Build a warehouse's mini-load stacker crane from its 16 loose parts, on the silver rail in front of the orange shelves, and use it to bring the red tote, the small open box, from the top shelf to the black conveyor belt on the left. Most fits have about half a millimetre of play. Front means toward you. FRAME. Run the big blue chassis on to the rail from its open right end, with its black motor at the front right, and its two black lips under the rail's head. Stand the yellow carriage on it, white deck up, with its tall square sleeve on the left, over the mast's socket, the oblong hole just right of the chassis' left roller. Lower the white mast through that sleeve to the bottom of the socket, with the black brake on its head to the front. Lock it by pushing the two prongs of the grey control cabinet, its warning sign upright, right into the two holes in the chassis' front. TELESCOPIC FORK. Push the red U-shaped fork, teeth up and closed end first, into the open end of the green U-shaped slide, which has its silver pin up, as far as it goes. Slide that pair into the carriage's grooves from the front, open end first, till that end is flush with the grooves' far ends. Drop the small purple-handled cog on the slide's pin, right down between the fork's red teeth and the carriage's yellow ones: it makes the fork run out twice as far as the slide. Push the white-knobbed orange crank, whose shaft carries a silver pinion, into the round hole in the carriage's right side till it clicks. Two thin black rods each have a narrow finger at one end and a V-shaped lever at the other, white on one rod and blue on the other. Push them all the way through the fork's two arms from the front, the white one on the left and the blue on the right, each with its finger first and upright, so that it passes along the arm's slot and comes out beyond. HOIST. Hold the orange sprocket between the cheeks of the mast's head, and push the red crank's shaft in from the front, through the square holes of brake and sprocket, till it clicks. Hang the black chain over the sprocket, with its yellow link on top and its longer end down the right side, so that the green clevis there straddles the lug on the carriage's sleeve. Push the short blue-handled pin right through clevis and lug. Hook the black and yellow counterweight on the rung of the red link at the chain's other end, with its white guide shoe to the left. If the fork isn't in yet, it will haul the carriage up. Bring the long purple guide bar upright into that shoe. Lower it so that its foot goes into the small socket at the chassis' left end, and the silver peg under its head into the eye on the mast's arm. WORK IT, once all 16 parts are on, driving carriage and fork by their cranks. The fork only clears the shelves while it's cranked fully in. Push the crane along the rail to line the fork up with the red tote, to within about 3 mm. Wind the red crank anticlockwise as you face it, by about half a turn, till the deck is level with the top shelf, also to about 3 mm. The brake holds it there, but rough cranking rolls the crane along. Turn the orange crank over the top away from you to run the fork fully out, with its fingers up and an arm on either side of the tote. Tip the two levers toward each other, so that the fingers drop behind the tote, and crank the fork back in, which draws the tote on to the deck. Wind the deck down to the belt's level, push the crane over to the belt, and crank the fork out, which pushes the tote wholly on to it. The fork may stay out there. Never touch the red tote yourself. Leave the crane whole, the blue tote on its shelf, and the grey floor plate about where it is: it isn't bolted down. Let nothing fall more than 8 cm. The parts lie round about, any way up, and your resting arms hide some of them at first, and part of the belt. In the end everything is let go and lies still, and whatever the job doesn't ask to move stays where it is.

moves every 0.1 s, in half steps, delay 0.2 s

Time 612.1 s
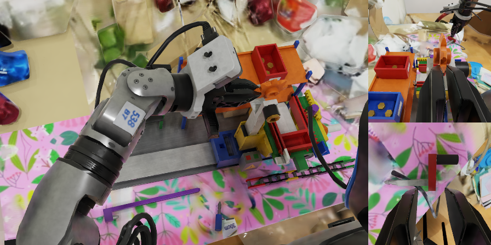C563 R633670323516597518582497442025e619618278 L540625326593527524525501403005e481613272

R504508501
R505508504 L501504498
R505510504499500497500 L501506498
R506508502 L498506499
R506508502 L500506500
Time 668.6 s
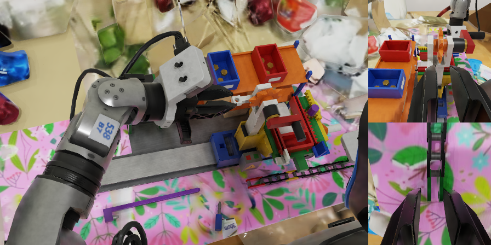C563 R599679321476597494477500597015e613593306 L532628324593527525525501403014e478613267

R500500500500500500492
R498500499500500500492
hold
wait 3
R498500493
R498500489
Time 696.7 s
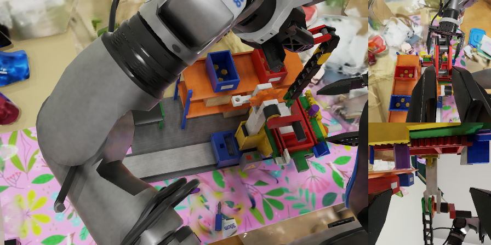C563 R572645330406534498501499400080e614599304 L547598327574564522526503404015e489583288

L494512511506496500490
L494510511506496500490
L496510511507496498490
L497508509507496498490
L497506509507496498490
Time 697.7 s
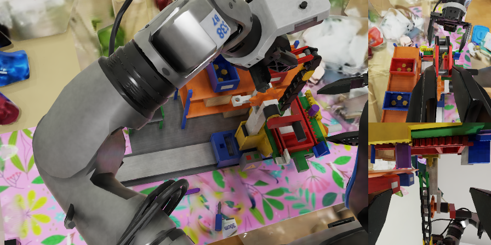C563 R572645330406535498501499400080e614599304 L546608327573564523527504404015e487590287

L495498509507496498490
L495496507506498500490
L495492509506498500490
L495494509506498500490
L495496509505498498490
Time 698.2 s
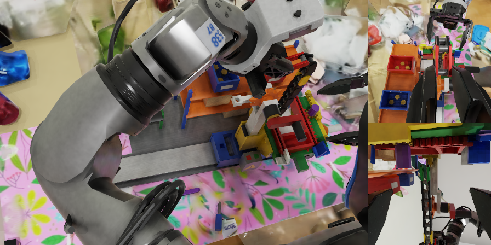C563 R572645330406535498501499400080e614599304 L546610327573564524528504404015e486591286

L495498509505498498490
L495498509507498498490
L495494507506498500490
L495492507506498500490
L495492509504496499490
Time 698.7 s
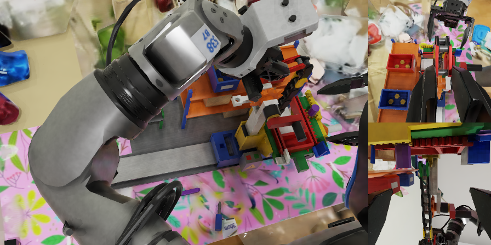C563 R572645330406535498501499400080e614599304 L545612327573564524527504404015e486593286

L495494509504496499490
L493494508504496499490
L495492509506498500490
L497490509507498498490
L497488509507498498490
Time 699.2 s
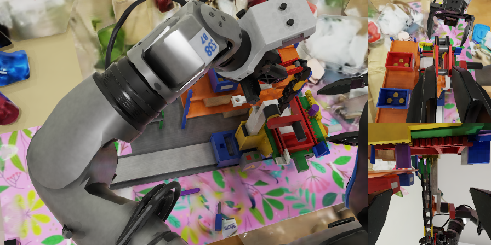C563 R572645330406535498501499400080e614599304 L545613327573564524528504404015e485593285

L497488509
L497486509504498499490
L497486509
L497486509
L497486509506496500490
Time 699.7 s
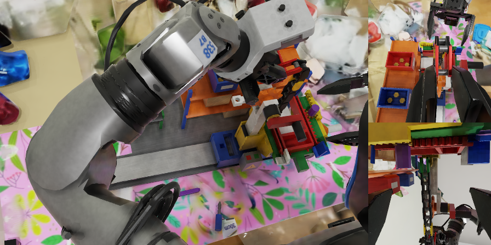C563 R572645330406535498501499400080e614599304 L545614327573564523527504404015e485593285

L497486509506496500490
L497486509507498498490
L498484510505498498490
L498484510505498498490
L498486510504498499490
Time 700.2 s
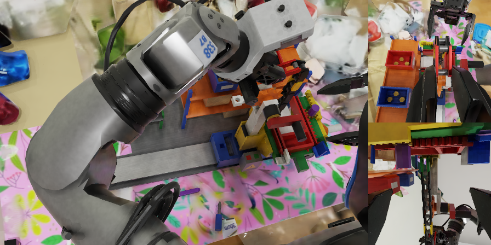C563 R572645330406535498501499400080e614599304 L545614327573564524528504404015e485593285

L497484509506498500490
L497484509506498500490
L497486509506496500490
L497486509507496498490
L497486509505496498490
L497484508
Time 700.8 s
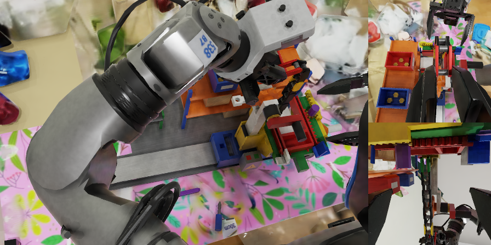C563 R572645330406535498501499400080e614599304 L545614327573564524528504404015e485593285

L497482509505498498490
L497484509505498498490
L497484509505498498490
L498484510507498498490
L498484510507498498490
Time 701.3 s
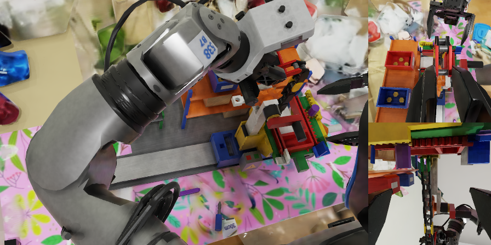C563 R572645330406535498501499400080e614599304 L545614327573564524527504404015e485594285

L497484509504498499490
L497484509504496499490
L497486509504496499490
L497486509505496498490
L498484510507498498490
L498484510507498498490
L498484510505498498490
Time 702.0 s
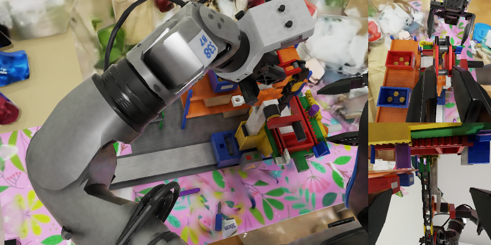C563 R572645330406535498501499400080e614599304 L545614327573564524528504404015e485593285

L498484510505498498490
L498484510505498498490
L498484510507498498490
L498484510507498498490
L498486510505498498490
L497486509505498498490
L497486509504498499490
L497486509504498499490
L497486509506496500490
L498486510506496500490
L498486510507496498490
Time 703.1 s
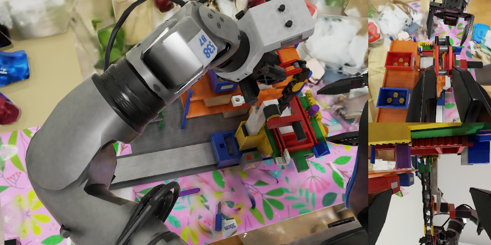C563 R572645330406535498502499400080e614599304 L545614327573564523527504404016e485593285

L499484508505498498490
L497484508
L497484509505498498490
L498484510505498498490
L498484510505498498490
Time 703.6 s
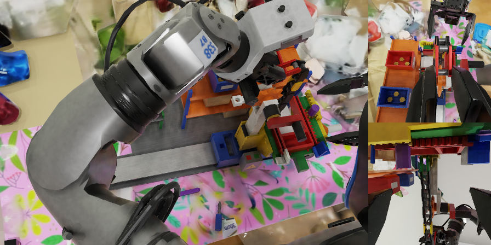C563 R572645330406535498502499400080e614599304 L545614327573564524528504404015e485594285

L497484509507498498490
L497484509507498498490
L498484510507498498490
L498484510505498498490
L497484509504498499490
L497486508503500497490
L498486506
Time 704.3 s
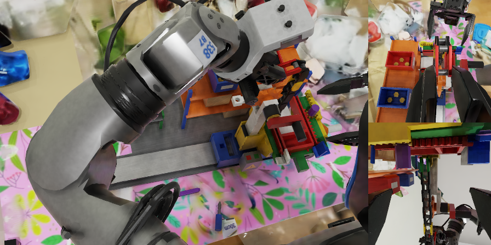C563 R572645330406535498502499400080e614599304 L545614327573564523527504404015e485594285

L498486506502502494490
L496488505502502494490
L496488505500504494490
L494490504
L495490507
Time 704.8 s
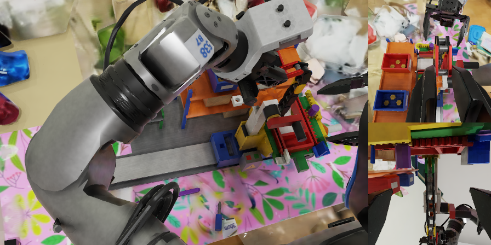C563 R572645330406535498502499400080e614599304 L545614326576562519524501403015e485594285

L495490509
L497488509
L497490509
L497490509
L497488509
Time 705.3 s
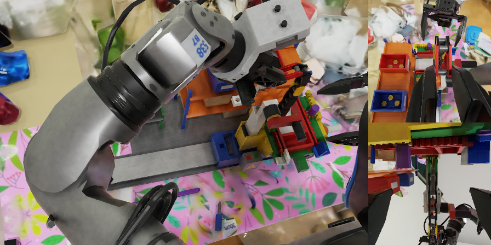C563 R572645330406535498502499400080e614599304 L545614326576562518523500403016e485594285

L497488509
L497488509
L497488509
L497488509
L497488509
L497488508
L498490506
L499492504
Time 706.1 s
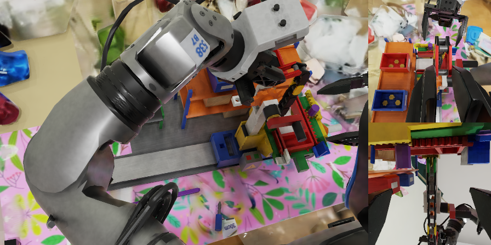C563 R572645330406535498502499400080e614599304 L544614326576562519524501403015e485594285

L499494504
L499494502
L499494502
L501494503
L499494502
L499494502
L501494503
L501494503
L502496501
L500496500
L500496500
L497496501
L496496501
L492496499
L492496499
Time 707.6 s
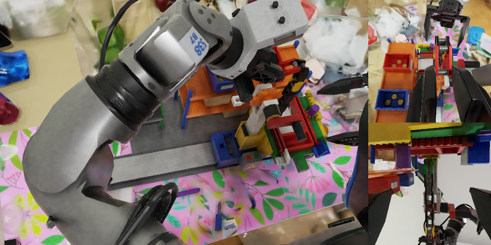C563 R572645330406535498502499400080e614599304 L544613327576562520524502403015e484594284

L492498497
L494498498
L492498497
L492498497
L492498497
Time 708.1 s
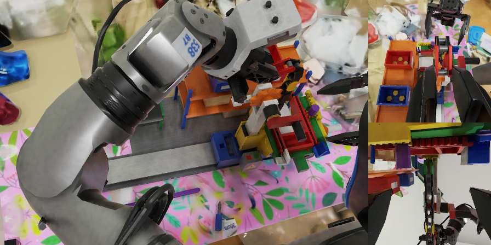C563 R572645330406535498502499400080e614599304 L542613326576562520525502403015e483593283

L494498498
L492498497
L492498497
L494498498
hold
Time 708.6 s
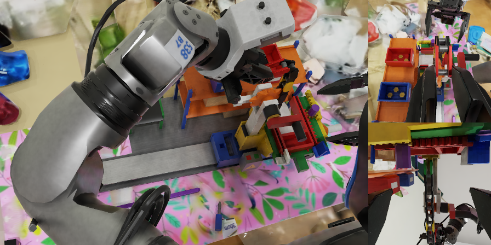C563 R572645330406535498502499400080e614599304 L540613326576562521525502403015e482593282

hold
hold
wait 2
L501500498
hold
hold
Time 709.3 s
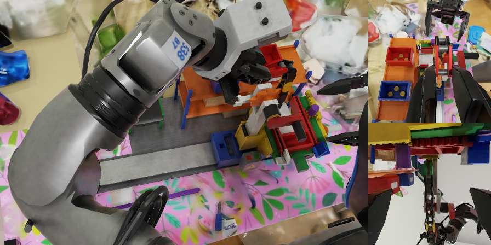C563 R572645330406535498502499400080e614599304 L540613326576561520524502403016e482594282

hold
L501502498
hold
hold
hold
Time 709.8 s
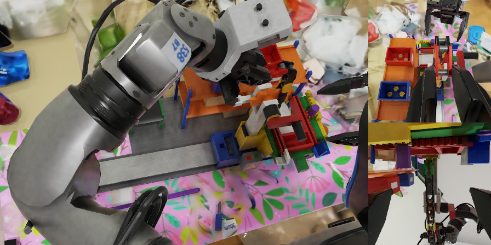C563 R572645330406535498502499400080e614599304 L540613326576561521524502403015e482594282

hold
L500500500498500499490
hold
hold
L500500500496500499490
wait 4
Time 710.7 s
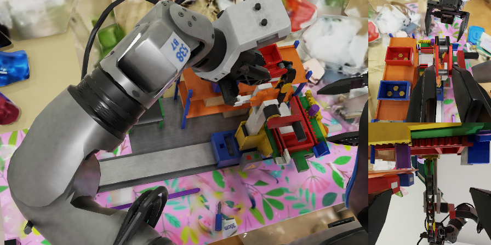C563 R572645330406535498502499400080e614599304 L540613326576561520525501403015e482594282

hold
hold
hold
hold
hold
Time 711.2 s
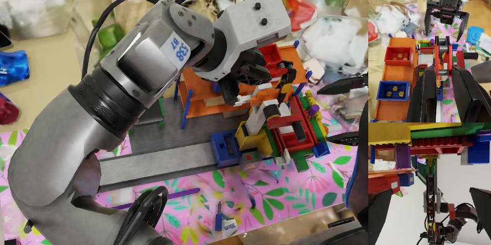C563 R572645330406535498502499400080e614599304 L540613326577561520525501403015e482594281

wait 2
L498502499
L496502501
L488504498
L482508496
L481510495
L482510496
L483510494
L482510496
L482512496
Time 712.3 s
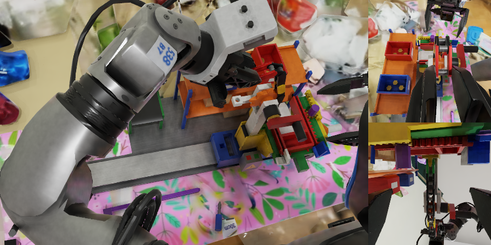C563 R572645330406535498502499400080e614599304 L536614325577561520525500403015e480594279

L485512495
L484514496
L485514495
L482518496501502498490
L479524494501502496490
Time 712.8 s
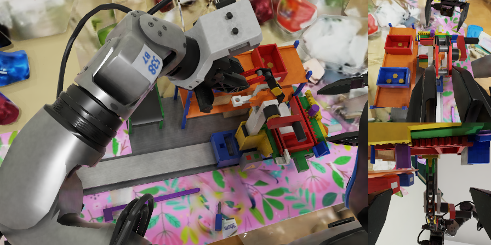C563 R572645330406535498502499400080e614599304 L533616324577561520525500403015e478596276

L482524496503502491490
L489520496504500489490
L492514497505500487490
L494512498505502487490
L494514500505502487490
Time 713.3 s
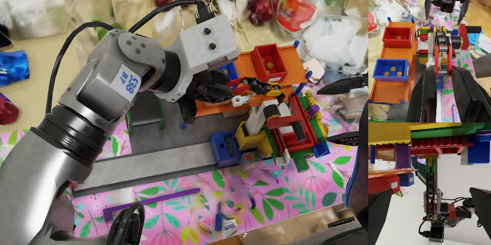C563 R572645330406535498502499400080e614599304 L529621323581555521525500403015e476599272

L494516498505502487490
L494516498505500487490
L496516499505500487490
L496516499505500487490
L499518497505500487490
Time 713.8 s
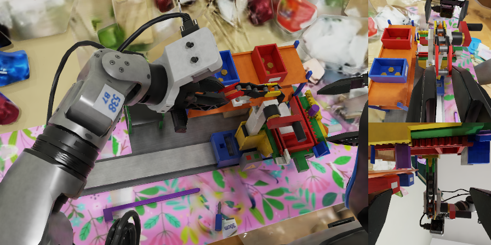C563 R572645330406535498502499400080e614599304 L528625323586546522525500403015e476604269

L499518497505500487490
L499518497505500487490
L501522498507498481490
L505528498508496477490
L510528497509496476490
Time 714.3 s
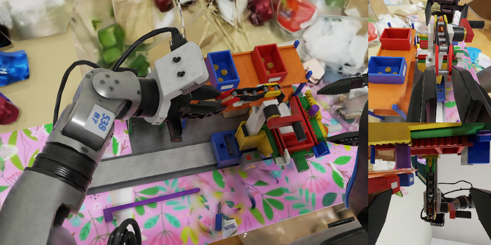C563 R572645330406535498502499400080e614599304 L528630323590536524526500403015e477610267

L511526498510496474490
L513526498510496474490
L513524498510496474490
L515522501511498476490
L515520501509500476490
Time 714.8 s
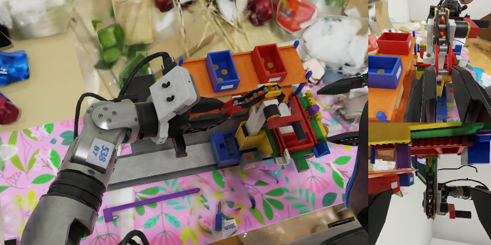C563 R572645330406535498502499400080e614599304 L532636323595514529529499404015e482619265

L515518501509500476490
L515516501509500476490
L509510499505500485490
L507508498505500487490
L510506497505500485490
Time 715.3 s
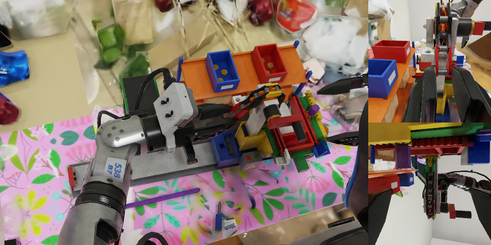C563 R572645330406535498502499400080e614599304 L536639324596496529529500404015e489626266

L511508500504500484490
L511506500503500491490
L513506498
L511504498
L510504497
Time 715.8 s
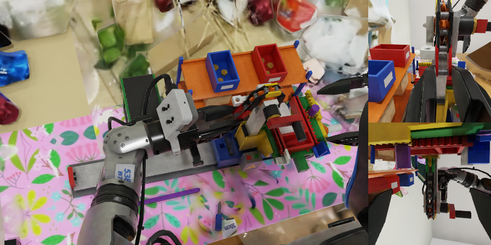C563 R572645330406535498502499400080e614599304 L538640325595487529530500404016e493629268

L508504496
L506502496
L506502496
L506502496
L506502496
